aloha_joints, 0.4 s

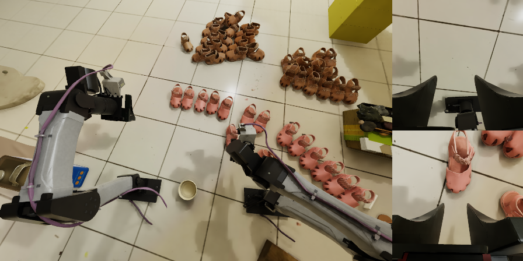R joints 54 64 43 -39 29 39, 198 -149 115, 65 6 -75, 10 -99 1, 41. L joints 10 78 82 -68 6 10, 280 346 226, 45 -3 -89, -4 -100 2, 68. Camera 57 4 728, 34 7 -94, 9 -100 -4
[0.176, 1.368, 1.439, -1.190, 0.109, 0.181, 0.78, 0.936, 1.114, 0.749, -0.679, 0.512, 0.686, 0.47]

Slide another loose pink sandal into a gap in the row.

[0.170, 1.356, 1.435, -1.187, 0.080, 0.162, 0.79, 0.936, 1.114, 0.749, -0.679, 0.512, 0.686, 0.47]
